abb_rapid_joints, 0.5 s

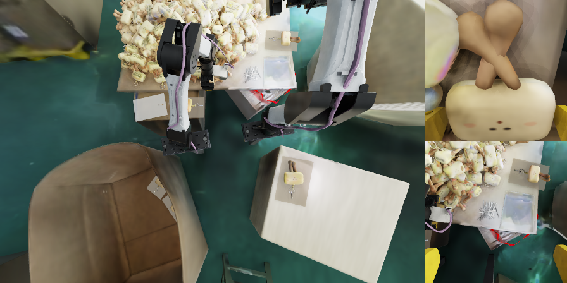R joints -13 77 98 -84 -5 -10, 273 -227 448, 46 -2 -89, -3 -100 1, 94. L joints -25 132 69 -26 -1 75, 332 34 26, 2 2 -100, -99 16 -2, 85. Camera -115 23 866, 14 5 -99, -16 -98 -8
T_ROB_R: MoveAbsJ [-13.0,77.1,98.4,-84.0,-4.8,-10.3], vmax, fine, tool0;
T_ROB_R: g_MoveTo 94.4;
T_ROB_L: MoveAbsJ [-24.6,131.6,68.7,-26.4,-1.4,74.7], vmax, fine, tool0;
T_ROB_L: g_MoveTo 85.5;

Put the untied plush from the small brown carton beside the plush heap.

T_ROB_R: MoveAbsJ [-14.7,85.4,99.7,-82.4,-3.0,-0.9], vmax, fine, tool0;
T_ROB_L: MoveAbsJ [-24.6,129.1,68.9,-30.4,-0.4,74.7], vmax, fine, tool0;
T_ROB_L: g_MoveTo 86.3;
